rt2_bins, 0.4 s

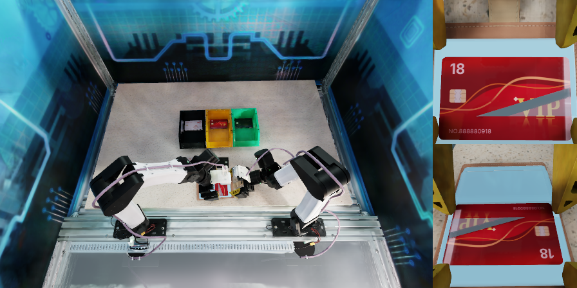R 174 -52 19, -8 89 -45, 100 7 -2, 71. L 167 11 22, 2 -46 -89, -100 -5 0, 84. Camera -166 0 942, 50 1 -86, 0 -100 -1

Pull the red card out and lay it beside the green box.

0 127 128 129 128 128 128 60 130 123 128 124 128 126 38
